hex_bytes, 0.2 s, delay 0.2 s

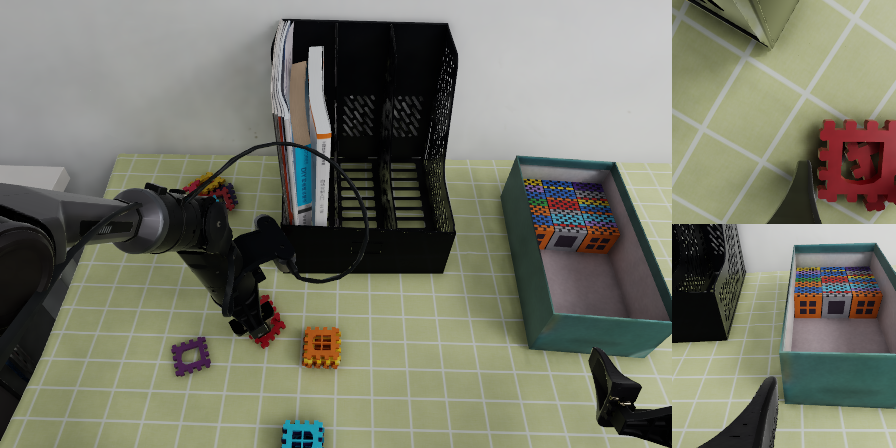R 329 478 221, -2 36 93, 100 5 0, 100. L -107 610 355, 18 98 8, 51 -2 -86, 56. Camera 629, 1 76 65, 100 -1 0

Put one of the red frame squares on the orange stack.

80080080080080080000083B8206FE7F780282DA72
